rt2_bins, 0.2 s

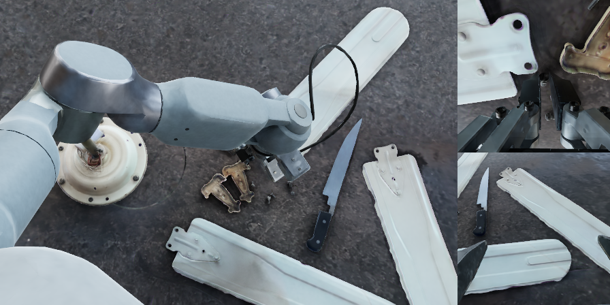R 289 -200 208, 79 15 -60, 16 -99 -3, 101. L 482 213 13, 7 25 -97, -96 29 0, 9. Camera 111 -15 1172, 28 21 -94, 60 -80 0

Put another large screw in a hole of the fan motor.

0 128 128 128 128 128 128 0 128 128 130 128 128 128 255
